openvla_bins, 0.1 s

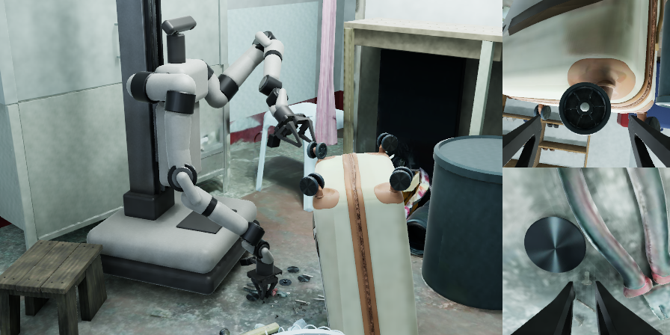R 42 423 1932, -1 94 34, 79 -20 58, 18. L 168 -77 1792, 55 75 -37, 66 -12 75, 73. Camera 1081, 0 -94 -34

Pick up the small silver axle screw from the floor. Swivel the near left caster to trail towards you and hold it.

128 128 128 128 128 128 52 130 128 128 128 128 128 204
